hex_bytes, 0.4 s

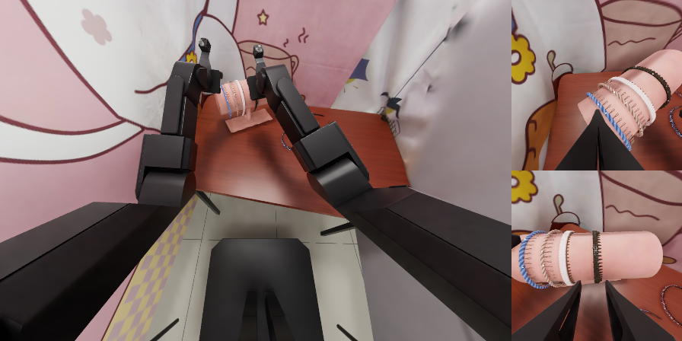R 3 321 536, -27 64 72, 94 1 34, 36. L -150 310 561, 19 58 79, 97 1 -25, 0. Base. Camera 523, 0 87 50, 100 0 0

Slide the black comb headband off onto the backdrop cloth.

81A8068017F98027F9A638088007FA800800800FFF800800800
